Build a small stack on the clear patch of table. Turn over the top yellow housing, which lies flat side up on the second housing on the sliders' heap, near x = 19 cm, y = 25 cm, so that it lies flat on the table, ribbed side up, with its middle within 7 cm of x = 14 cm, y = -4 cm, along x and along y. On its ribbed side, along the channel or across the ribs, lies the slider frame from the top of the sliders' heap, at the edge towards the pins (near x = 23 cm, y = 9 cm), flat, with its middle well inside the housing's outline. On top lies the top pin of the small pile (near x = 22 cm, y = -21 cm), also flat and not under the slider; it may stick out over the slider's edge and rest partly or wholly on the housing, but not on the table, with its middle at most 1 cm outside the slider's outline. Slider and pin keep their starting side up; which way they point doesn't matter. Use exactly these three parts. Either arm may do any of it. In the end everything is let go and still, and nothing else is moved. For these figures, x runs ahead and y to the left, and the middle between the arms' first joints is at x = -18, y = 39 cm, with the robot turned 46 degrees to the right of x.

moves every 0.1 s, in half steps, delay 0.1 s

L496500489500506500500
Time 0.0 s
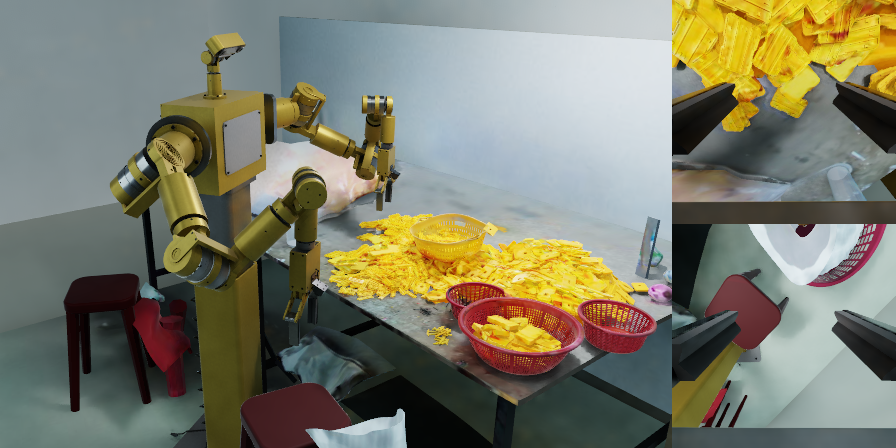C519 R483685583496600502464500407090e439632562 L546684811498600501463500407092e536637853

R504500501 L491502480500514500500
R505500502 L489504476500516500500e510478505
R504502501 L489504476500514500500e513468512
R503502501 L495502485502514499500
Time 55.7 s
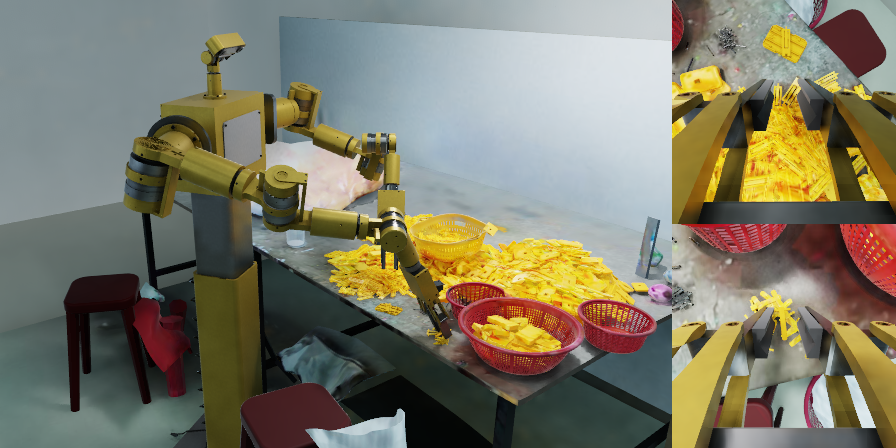C519 R574709632541589519540501409025e469613601 L542690696497589454400500507025e541623804

R500502500 L500498506
L500498506
L502498506
L501500504
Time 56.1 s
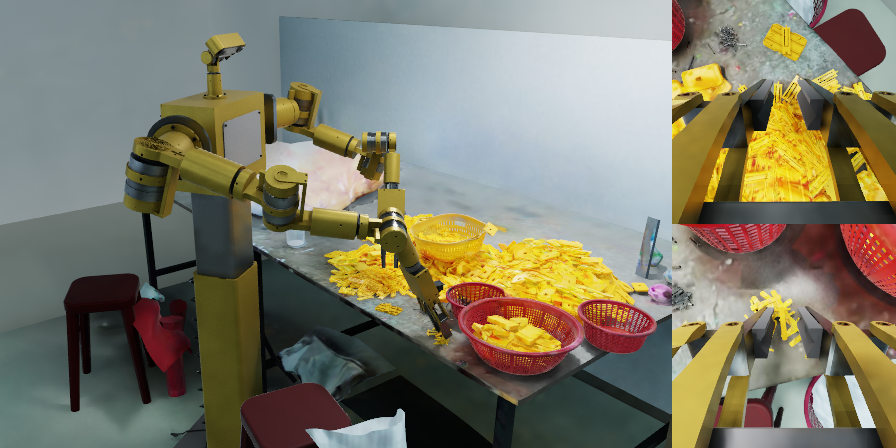C519 R574709632541589519540501409025e469613601 L542690697497589454400500507025e541623805

L499500504
R500502500 L499498504
L502498506
L502500506
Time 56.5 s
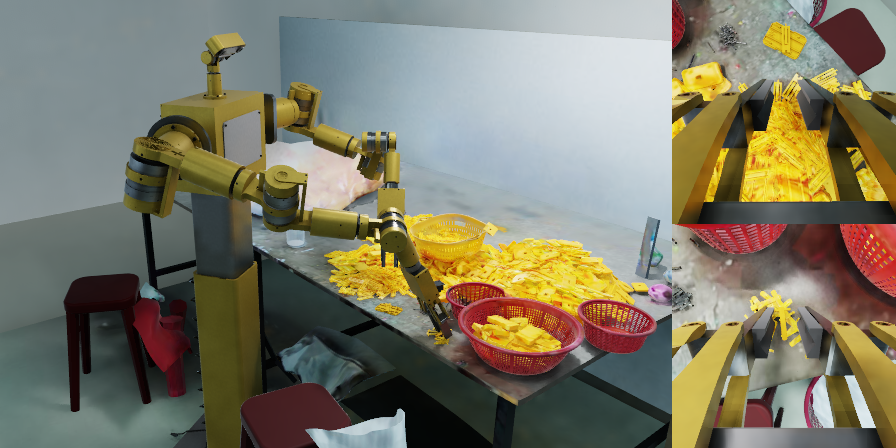C519 R574709632541589519540501408025e469613601 L542690698497589454400500507025e542623806

L502500506
L499498504
L499498504
hold
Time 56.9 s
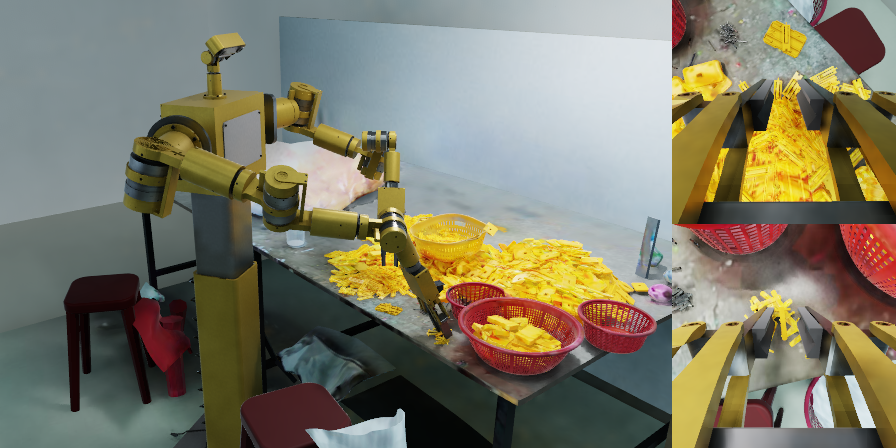C519 R574709632541589519540501408025e469613601 L542689699497589454400500507025e542623807

hold
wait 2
R500500500500500500495
R500500500500500500495
R500500500500500500495
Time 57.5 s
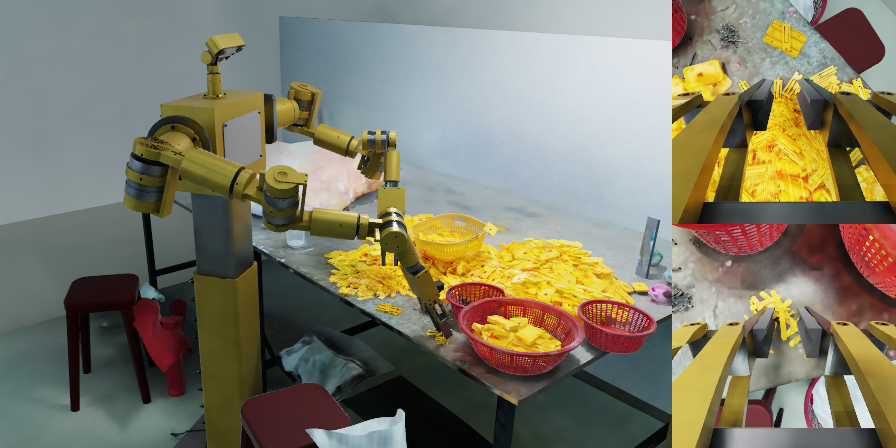C519 R574709632541589519541501409021e469613601 L542689699497589454400500507025e542623807

R500500500500500500495
R500500500500500500495
R500500500500500500495
R500500500500500500495
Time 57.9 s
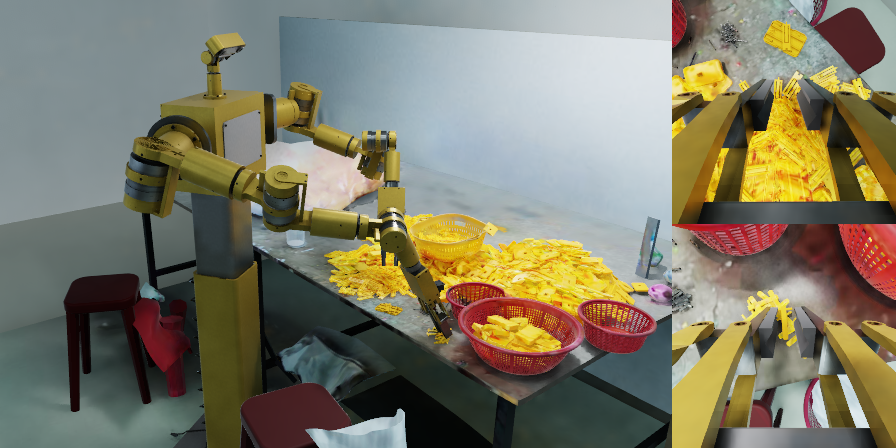C519 R574709632541589519541501409017e469613601 L542689699497589454400500507025e542623807

R500502500500500500495
R500502500500500500495
R498500501500500500495
R498500501500500500495
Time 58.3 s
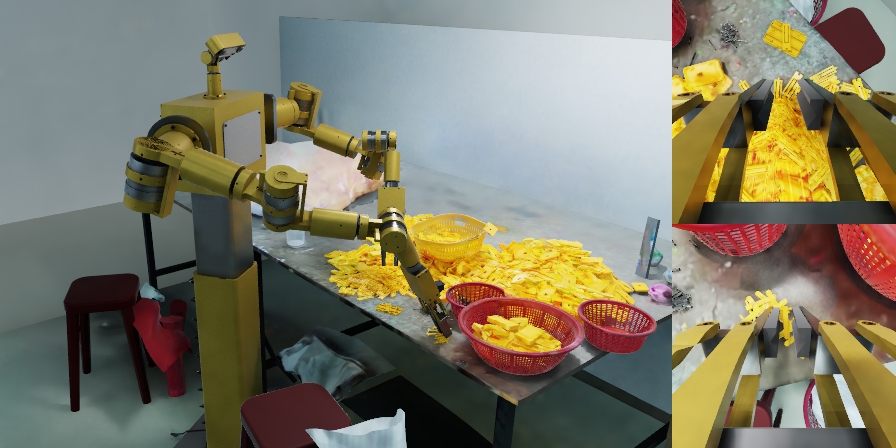C519 R575708632541589519540501409012e469613601 L542689699497589454400500507025e542623807

hold
hold
R499502498500500500508
hold
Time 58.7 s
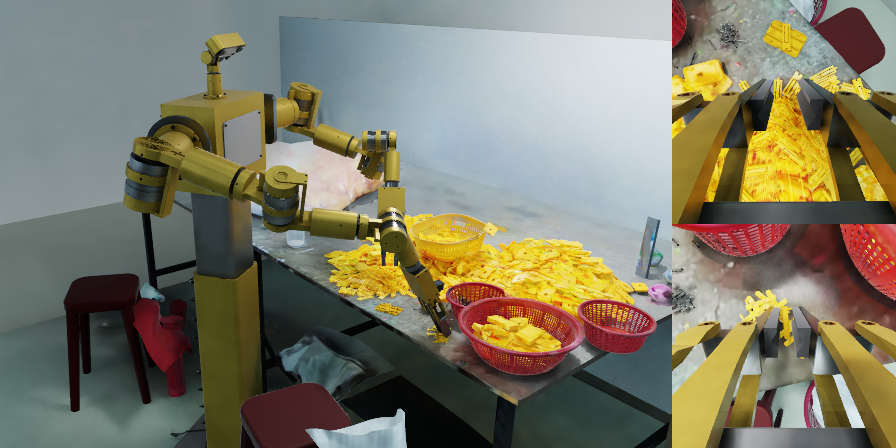C519 R574709633541589519541501409012e469613601 L542689699497589454400500507025e542623807

hold
hold
R500490500
R500480500
R500472500
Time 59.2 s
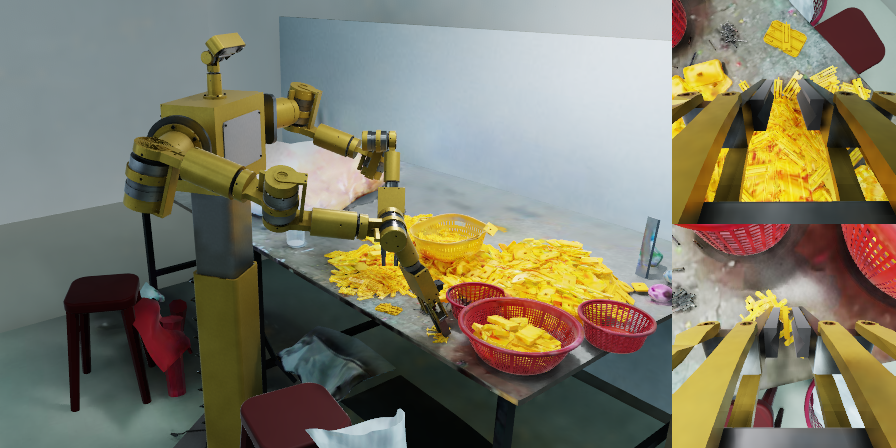C519 R574708633541589519541501409012e469613600 L542689699497589454400500507025e542623807

R501468502
R501480502
R495490508
R487494516
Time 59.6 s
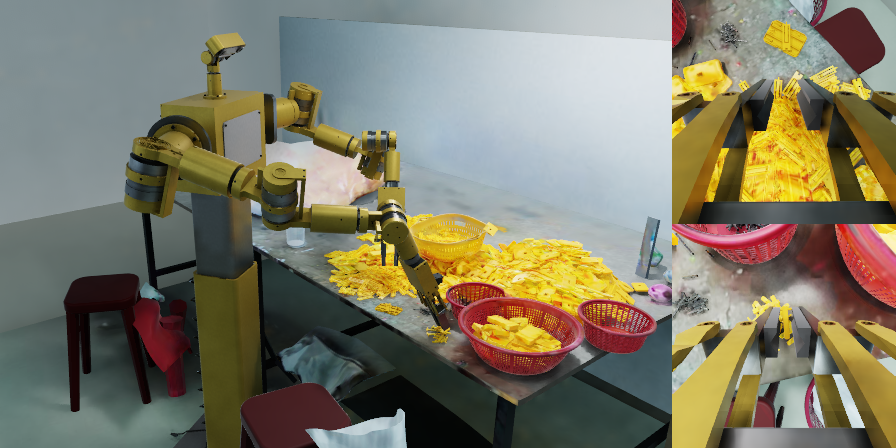C519 R573703634541589519540501408012e469611598 L542689699497589454400500507025e542623807

R483494519
R485494516
R485496516499498503500
R483498519
